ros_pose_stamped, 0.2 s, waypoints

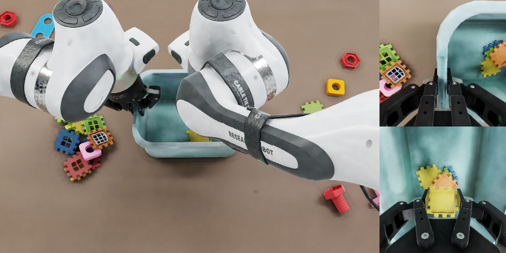R 500 -20 88, -5 2 -100, 100 4 -5, 50. L 489 130 101, 1 -12 -99, 7 -99 12, 14. Camera 150 0 856, 38 2 -93, 6 -100 1
right_pose: {position: {x: 0.4997, y: -0.0195, z: 0.0876}, orientation: {x: -0.692, y: -0.721, z: 0.009, w: 0.024}}
right_gripper: {position: 0.0503}
left_pose: {position: {x: 0.4891, y: 0.1300, z: 0.1008}, orientation: {x: 0.998, y: 0.035, z: 0.005, w: 0.060}}
left_gripper: {position: 0.0143}

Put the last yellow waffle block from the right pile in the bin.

right_pose: {position: {x: 0.5014, y: -0.0235, z: 0.1188}, orientation: {x: -0.695, y: -0.719, z: 0.003, w: -0.001}}
right_gripper: {position: 0.0702}
left_pose: {position: {x: 0.4887, y: 0.1300, z: 0.1011}, orientation: {x: 0.998, y: 0.030, z: 0.004, w: 0.055}}
left_gripper: {position: 0.0001}
